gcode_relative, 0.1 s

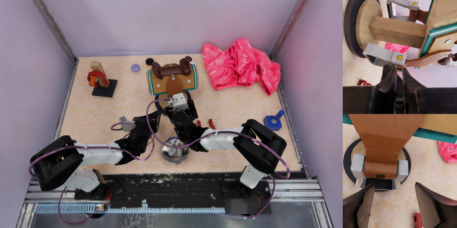R 336 -49 118, 96 11 -25, 16 -96 22, 67. L 298 57 140, 96 -14 -25, 26 4 97, 6. Camera -161 -26 951, 49 2 -87, 0 -100 -3

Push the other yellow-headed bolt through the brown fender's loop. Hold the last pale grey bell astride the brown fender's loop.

T1 G91 G1 X2.7 Y12.7 Z15.4 A4.6 B3.4 C-0.9 S90.3
T2 G91 G1 X0.0 Y0.0 Z0.0 A0.0 B0.0 C0.0 S5.9
